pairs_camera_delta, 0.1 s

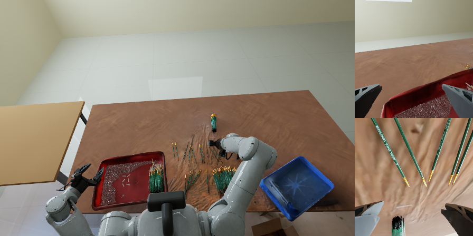R 266 179 1259, -20 15 97, -98 -11 -19, 79. L -458 277 1009, 29 -52 80, 96 21 -21, 79. Camera 1152, -3 -65 -76

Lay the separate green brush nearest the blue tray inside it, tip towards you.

R: position x=+5 y=+25 z=+1 rotation rx=-6.8 ry=-0.1 rz=-13.4
